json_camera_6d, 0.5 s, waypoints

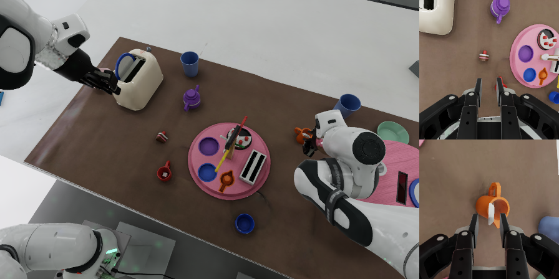R 362 -11 828, 4 -9 100, 52 -85 -10, 29. L -273 -139 639, 31 27 91, 92 15 -35, 24. Camera 859, -1 -43 -90
{"right": {"position": [0.362, -0.011, 0.828], "rotation": [-0.853, -0.523, -0.009, 0.521, -0.848, -0.096], "gripper": 0.029}, "left": {"position": [-0.273, -0.139, 0.639], "rotation": [0.229, -0.953, 0.200, 0.924, 0.148, -0.352], "gripper": 0.024}}

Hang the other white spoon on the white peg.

{"right": {"position": [0.363, -0.016, 0.845], "rotation": [-0.852, -0.524, -0.010, 0.522, -0.847, -0.098], "gripper": 0.029}, "left": {"position": [-0.273, -0.139, 0.639], "rotation": [0.230, -0.952, 0.200, 0.924, 0.149, -0.352], "gripper": 0.024}}
